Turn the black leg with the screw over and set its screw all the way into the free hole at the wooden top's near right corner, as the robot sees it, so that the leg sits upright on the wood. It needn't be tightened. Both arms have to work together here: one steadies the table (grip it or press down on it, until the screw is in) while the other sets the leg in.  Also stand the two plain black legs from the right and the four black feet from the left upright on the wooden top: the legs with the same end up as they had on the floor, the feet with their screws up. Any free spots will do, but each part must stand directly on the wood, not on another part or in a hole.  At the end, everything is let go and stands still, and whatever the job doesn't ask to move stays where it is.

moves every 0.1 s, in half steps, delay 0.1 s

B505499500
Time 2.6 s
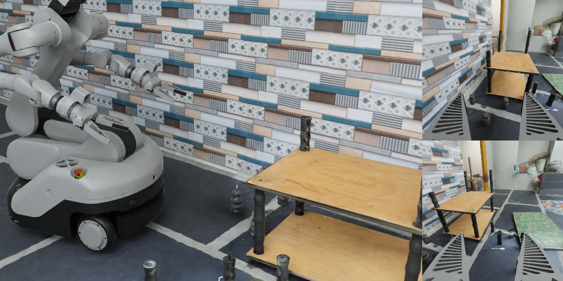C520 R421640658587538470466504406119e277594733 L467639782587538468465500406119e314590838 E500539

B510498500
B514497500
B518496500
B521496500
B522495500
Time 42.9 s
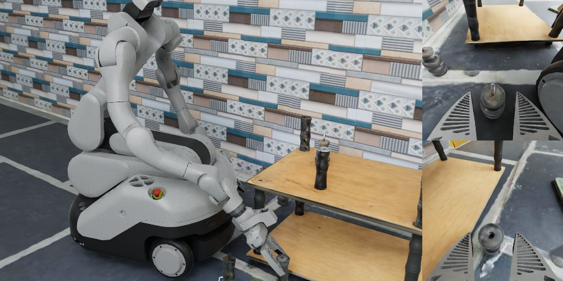C520 R568746614563576484475500403089e443637644 L533755770555572457438500421088e460614816 E500539

R510504498 L507504495
R508502499 L505504496
R508504499 L504506494
R508506499 L506506493
R510506498 L507506495
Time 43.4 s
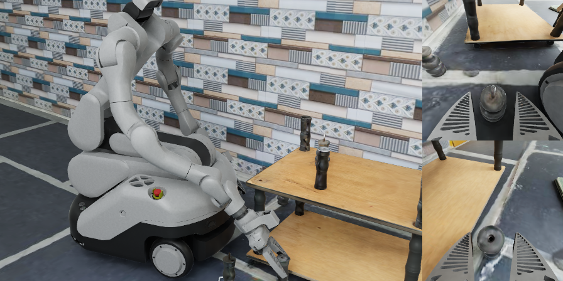C520 R569747613563576484475500403089e446636645 L534756769555572457438500421088e460615814 E500539

R508504499 L505506496
R507500502500500500460 L505502496500502500460
R503500501500500500460 L503498497500502500460
R501500502500500500460 L502498499500500500460
R500500500500500500460 L500498500500500500460
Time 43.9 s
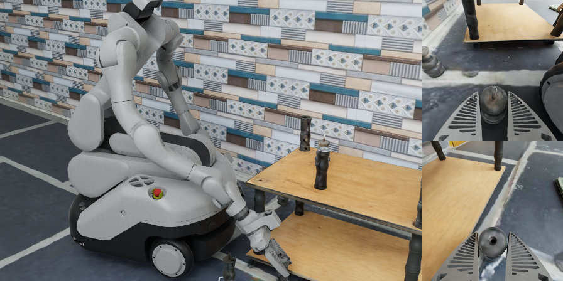C520 R570748613563576484475500403063e448635645 L535757768554572457438500422057e461616814 E500539

R500500500500500500460 L501498502502500499460
R500500500500500500460 L501498502502500499460
L501500504
L500500504
L500500504
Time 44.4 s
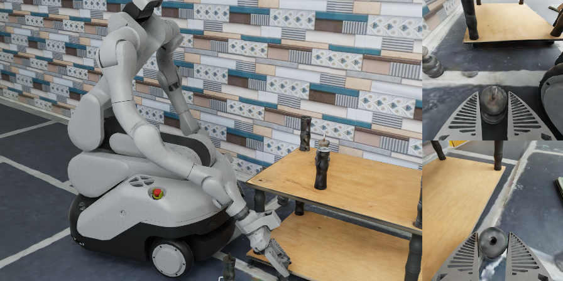C520 R570748613563576484475500403063e447635645 L535757768554572457438500422057e461615815 E500539

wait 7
R500490500 L503476501
R500478500 L503454501
R495476498 L502438499497500497490
R492476495 L499432496494500496490
R492476495 L500432496494498496490
R495462493501498502490 L507416491491498493490
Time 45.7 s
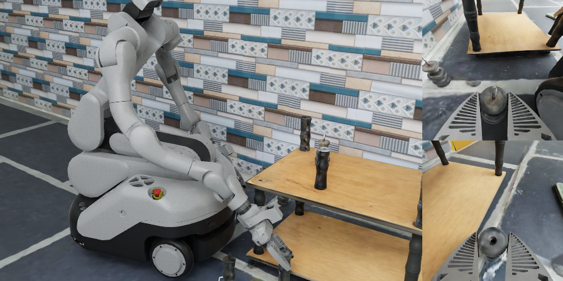C520 R572740614564575484475500403063e444636643 L537742768558569456438501421057e458606822 E500539

R498448490 L514398486489498489490
R503438486502498499490 L517390477487498483490
R503438486 L514392469487496481490e462464518
R506438483500496500490 L514394463487494481490e457472512
R511438483500496500490 L509398456489494483490
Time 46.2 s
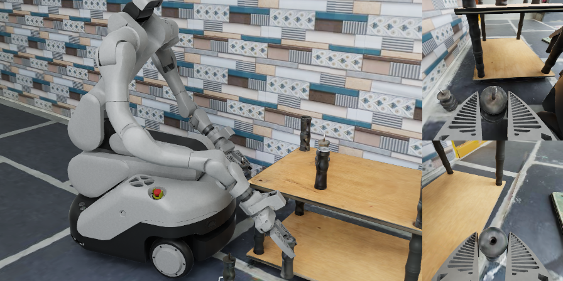C520 R574725612565575486478501402063e441636638 L544715762568554452441503419057e453595828 E500539

R516436481502496499490 L508400448492492484490
R522430479502494499490 L508400441494492485490
R524430478502494499490 L503404435497492486490
R528430477501494497490 L502408431500490487490e466488500
R528430479501494497490 L506410425501490491490e469496497
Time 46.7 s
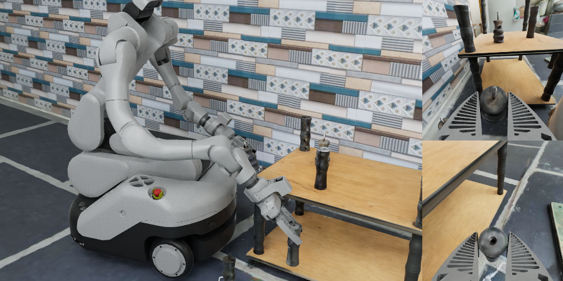C520 R579709608566575491483503401063e444633631 L547690747579542455448508415057e447591829 E500539

R528430477501494497490e525486480 L511412426501492491490
R528428479501494497490e527484481 L517414421502494493490
R528430483501494497490 L521420418500494496490
R528428483501494497490 L533420411
R528428483499494498490 L542422412
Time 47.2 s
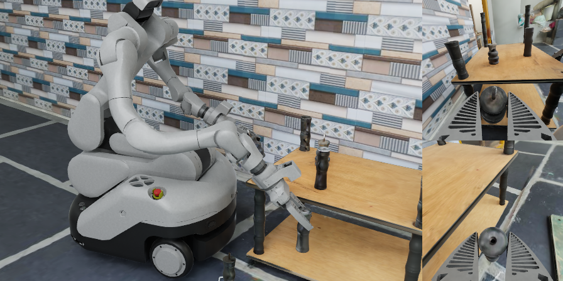C520 R586693605567574496489504401063e450629626 L551670728583539461453512412057e446594827 E500539

R525436486499494498490 L544436424498498501490
R520444490499494498490 L543450433e530558472
R516452492 L543456439498500501490e530560467
R511468496499496498490 L532468460
R512468498e509484478 L537472461499500503490
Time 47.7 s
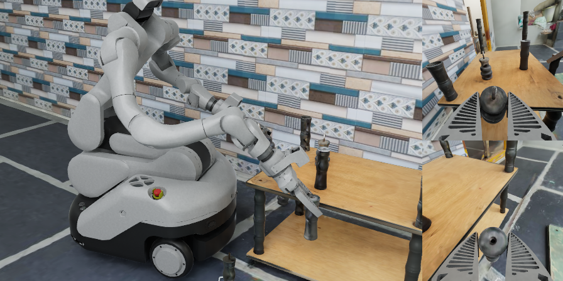C520 R590681602568573498494504400063e456625621 L560659714583539462454512412057e454606821 E500539

R514462497500496500490 L542476452500502506490
R520450486499496498490 L553464442500502504490
R512468493 L538472460
R510472498499496498490 L541474461498502501490
R511466502 L546484453498502507490
